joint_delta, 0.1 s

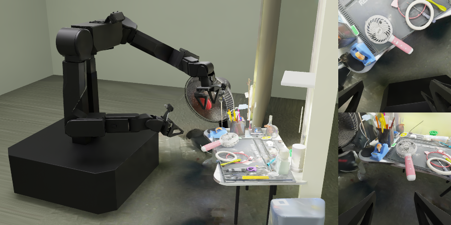R joints 1 3 23 -93 -2 20 23, 499 34 100, 67 64 -39, 69 -72 0, 57. L joints 58 -26 -69 88 57 45 -89, 615 128 215, 14 -3 -99, -18 -98 0, 99. Torso joints 277. Base. Camera 1094 -1554 806, -35 87 -34, 93 38 0

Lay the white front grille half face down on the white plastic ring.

R500500500500500500500501 B510499500
